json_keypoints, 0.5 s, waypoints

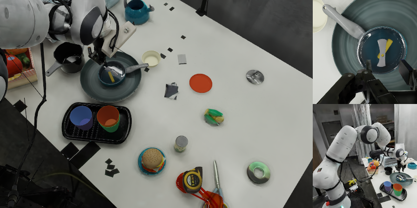R 692 -34 122, 4 -5 -100, -97 23 -5, 47. Camera 192 -431 929, 43 17 -88, 39 -92 1
{"arm": {"points": [687.8, -27.3, 241.7, 725.2, -41.2, 123.6, 659.5, -26.0, 120.3]}}

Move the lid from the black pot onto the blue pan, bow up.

{"arm": {"points": [684.0, -27.2, 247.5, 722.6, -39.8, 129.6, 656.3, -25.0, 125.9]}}
